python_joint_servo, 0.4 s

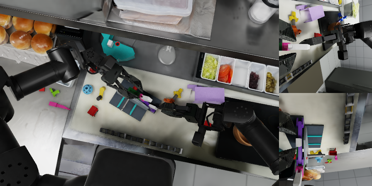R joints -48 -55 79 -87 47 -45 -6, 343 -65 117, 2 87 -49, 15 48 86, 33. L joints -58 53 -83 -90 43 -9 -61, 366 42 203, -28 -86 -44, -95 31 1, 27. Camera 153 -9 1110, 23 6 -97, 23 -97 0
right.servo_j([-0.841, -0.964, 1.387, -1.525, 0.819, -0.789, -0.099])
right.gripper.move(0.033)
left.servo_j([-1.019, 0.928, -1.445, -1.576, 0.757, -0.166, -1.060])
left.gripper.move(0.027)

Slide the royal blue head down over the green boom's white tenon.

right.servo_j([-0.842, -0.966, 1.386, -1.523, 0.820, -0.792, -0.105])
right.gripper.move(0.034)
left.servo_j([-1.000, 0.974, -1.429, -1.538, 0.749, -0.226, -1.094])
left.gripper.move(0.028)
